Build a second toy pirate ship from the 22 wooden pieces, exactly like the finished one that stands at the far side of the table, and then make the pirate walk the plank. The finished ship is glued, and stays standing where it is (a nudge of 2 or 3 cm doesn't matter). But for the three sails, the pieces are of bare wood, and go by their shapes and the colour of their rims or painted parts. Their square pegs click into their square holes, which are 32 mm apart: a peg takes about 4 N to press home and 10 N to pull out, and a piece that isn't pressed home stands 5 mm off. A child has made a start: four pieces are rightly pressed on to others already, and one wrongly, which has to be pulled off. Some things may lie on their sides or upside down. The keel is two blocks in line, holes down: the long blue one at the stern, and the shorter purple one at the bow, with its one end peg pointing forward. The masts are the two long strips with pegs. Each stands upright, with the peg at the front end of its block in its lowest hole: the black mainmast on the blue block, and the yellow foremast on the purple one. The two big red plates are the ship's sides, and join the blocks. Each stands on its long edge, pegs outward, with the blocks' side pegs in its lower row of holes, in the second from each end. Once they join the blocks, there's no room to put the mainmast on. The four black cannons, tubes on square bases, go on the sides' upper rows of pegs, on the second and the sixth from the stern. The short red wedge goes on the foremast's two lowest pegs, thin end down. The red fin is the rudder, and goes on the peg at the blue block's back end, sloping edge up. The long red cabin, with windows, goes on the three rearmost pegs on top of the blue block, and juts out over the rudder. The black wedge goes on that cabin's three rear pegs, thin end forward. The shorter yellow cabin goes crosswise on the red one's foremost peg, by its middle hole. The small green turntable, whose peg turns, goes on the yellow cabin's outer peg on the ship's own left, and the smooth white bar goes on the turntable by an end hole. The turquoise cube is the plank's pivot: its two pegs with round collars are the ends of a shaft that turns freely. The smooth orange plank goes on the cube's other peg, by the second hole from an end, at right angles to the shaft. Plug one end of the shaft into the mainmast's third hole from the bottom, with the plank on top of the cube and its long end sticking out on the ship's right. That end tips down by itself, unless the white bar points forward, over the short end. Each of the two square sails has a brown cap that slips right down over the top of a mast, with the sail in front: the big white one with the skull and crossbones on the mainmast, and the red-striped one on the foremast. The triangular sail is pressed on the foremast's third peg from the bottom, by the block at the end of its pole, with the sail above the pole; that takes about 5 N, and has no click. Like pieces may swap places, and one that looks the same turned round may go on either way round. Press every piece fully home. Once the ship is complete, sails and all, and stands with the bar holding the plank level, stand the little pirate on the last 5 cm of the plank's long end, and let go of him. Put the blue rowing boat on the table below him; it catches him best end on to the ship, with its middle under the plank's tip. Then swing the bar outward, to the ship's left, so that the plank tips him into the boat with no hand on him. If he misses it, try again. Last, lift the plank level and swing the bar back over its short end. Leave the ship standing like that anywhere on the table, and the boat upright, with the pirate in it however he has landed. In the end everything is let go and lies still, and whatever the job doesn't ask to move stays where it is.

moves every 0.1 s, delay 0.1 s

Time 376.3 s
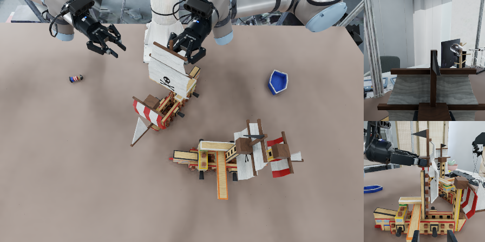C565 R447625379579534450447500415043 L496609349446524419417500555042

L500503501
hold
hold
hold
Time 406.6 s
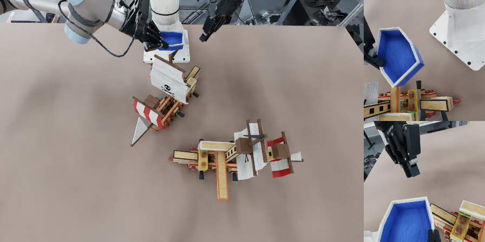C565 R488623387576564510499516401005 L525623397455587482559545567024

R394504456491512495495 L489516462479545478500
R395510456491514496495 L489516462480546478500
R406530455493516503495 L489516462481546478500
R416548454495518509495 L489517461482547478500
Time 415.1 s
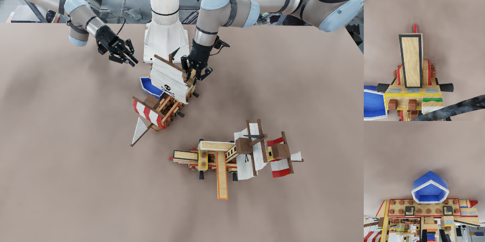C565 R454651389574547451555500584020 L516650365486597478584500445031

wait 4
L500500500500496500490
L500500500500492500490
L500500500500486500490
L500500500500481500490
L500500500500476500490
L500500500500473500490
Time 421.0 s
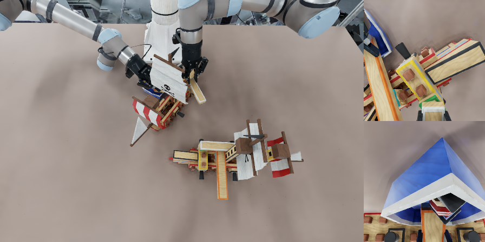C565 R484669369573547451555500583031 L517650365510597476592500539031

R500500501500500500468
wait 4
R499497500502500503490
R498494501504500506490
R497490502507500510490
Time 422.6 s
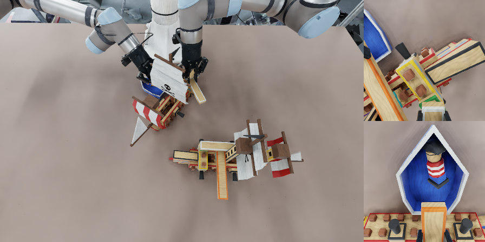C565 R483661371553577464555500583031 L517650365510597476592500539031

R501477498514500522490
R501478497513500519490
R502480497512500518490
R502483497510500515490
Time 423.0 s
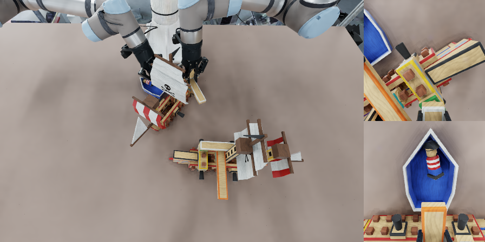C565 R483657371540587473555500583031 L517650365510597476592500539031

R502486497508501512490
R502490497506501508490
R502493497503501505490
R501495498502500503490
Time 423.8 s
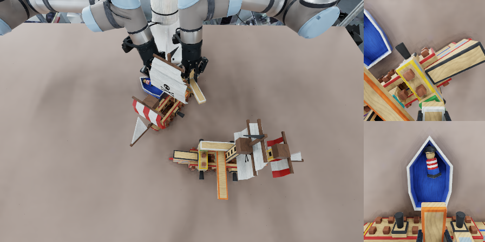C565 R483653370528594481555500583031 L517650365510597476592500539031

R501499498
hold
hold
hold
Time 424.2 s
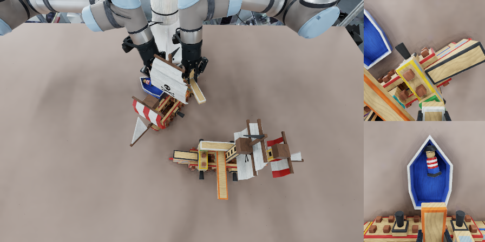C565 R484652370529594481555500583031 L517650365510597476592500538031

hold
L500501500500504500490
L500501500500508499490
L500501500500514499490
L499501500500518500490
L499500500500523500490
L499500500500526500490
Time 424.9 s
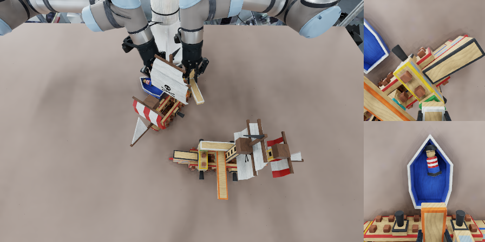C565 R484652370529594481555500583031 L517650365507596475596500527031

L499500500500529500490
L499500500500530500490
L499500500500531500490
L499500500500531500490
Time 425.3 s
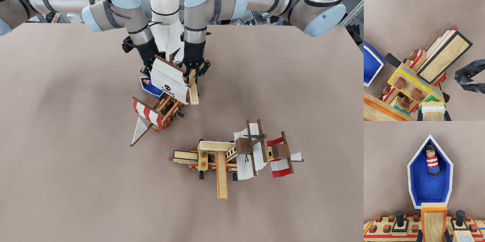C565 R484652370529594481555500583031 L516650365501596474600500503031

L499500501500531500490
L499500501500531500490
L499500501500530500490
L499500501500530500490
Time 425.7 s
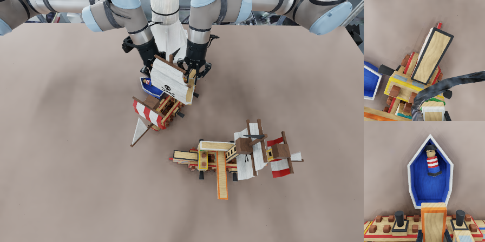C565 R484652370529594481555500583031 L516650365494596474597500477031

L499500501500528500490
L500500501500526500490
L500500501500521500490
L500501500500518500490
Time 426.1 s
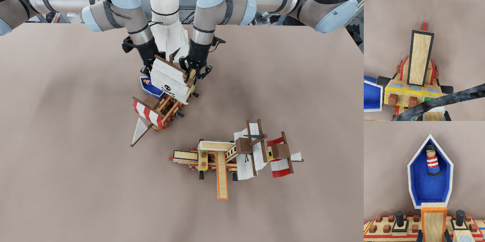C565 R484652370529594481555500583031 L516650365489596476590500457031

L500501500500512500490
L500501500500507500490
L500501500500504500490
hold
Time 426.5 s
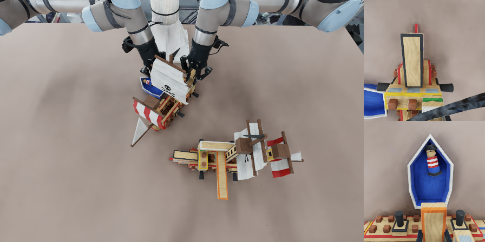C565 R484652370529594481555500583031 L516650365486596478585500447031

hold
hold
R499500501500500500514 L501500500500500500514
R499500501500500500512 L501500500500500500512
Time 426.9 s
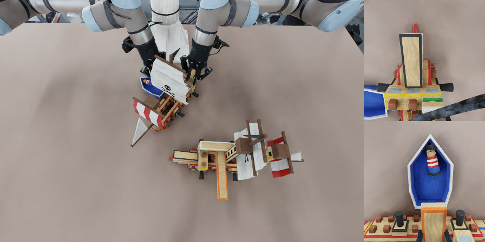C565 R484652370529594481555500583031 L516650365486596478584500446031

R499500501500500500512 L501500500500500499512
R499500501500500500512 L501500500500500499512
R499500501500500500509 L501501500500500499512
hold
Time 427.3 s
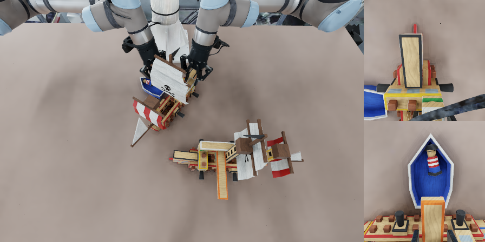C565 R484652369529594481555500583043 L516651365486596478584500446044

hold
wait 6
R496486503 L502485503
R492472506 L504471507
R484458511499500498500 L509457511499500502500
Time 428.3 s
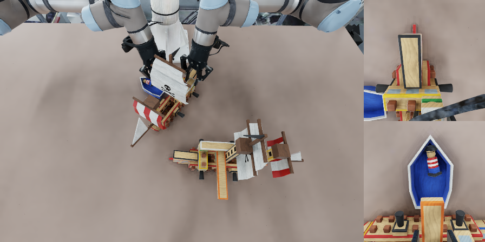C565 R483651370529594481555500583043 L516649366487597478584499446043

R478449514497500495500 L514447513497500503500
R462446524491500486500 L533444518488500509500
R448445534485500477500 L550443521480500514500
R444452536483500474500 L556450523477500516500
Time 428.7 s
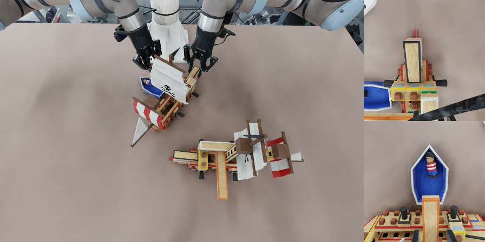C565 R478641374533592478555500583043 L520639369484595474584500446043

R445457536483500475500 L556456522477500516500
R459468526488501481500 L542467516483500512500
R473478517492501488500 L527477510489500508500
R485487509496501493500 L515486505494500505500
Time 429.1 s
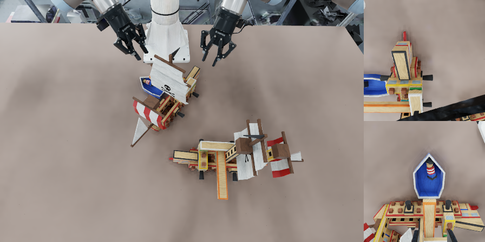C565 R465631382550580466555501584043 L532629374473586458584500445043

R492493504498500497500 L507492502497500503500
R496496502 L503496501
R498498500 L502498501
hold
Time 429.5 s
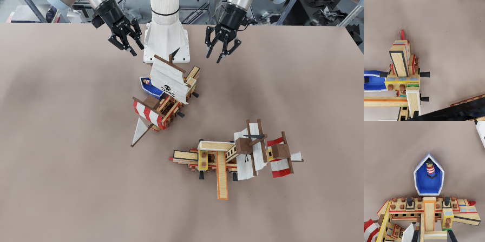C565 R463628384553577464555500583043 L535627375470584454584501445043

hold
hold
hold
hold
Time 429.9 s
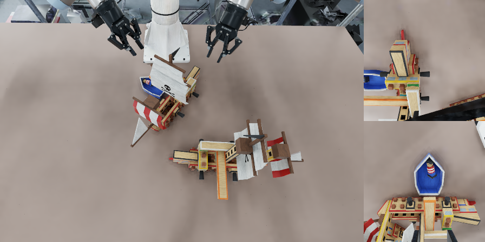C565 R462628384554576464555501583043 L535626375469583454584501445043

hold
hold
hold
hold
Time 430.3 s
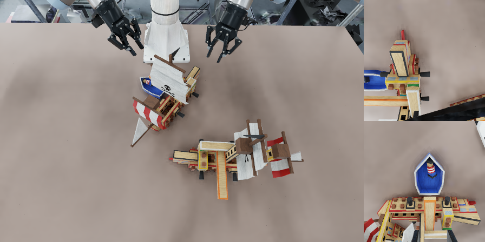C565 R462628384553577464555501583043 L535626375469584454584501445043

hold
hold
hold
hold
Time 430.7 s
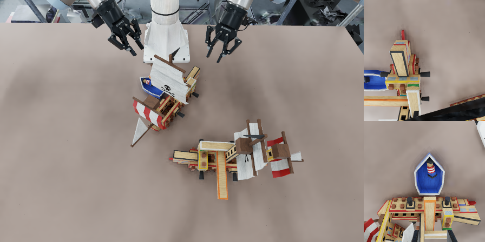C565 R463628384553577464555501583043 L535626375469584454584501445043

hold
hold
hold
hold
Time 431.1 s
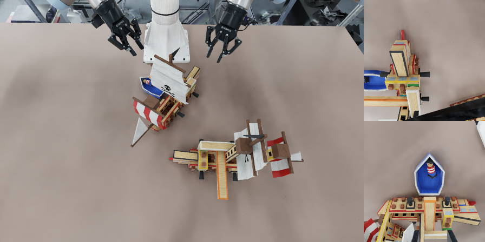C565 R462628384553577464555501583043 L535626375469584454584501445043

done
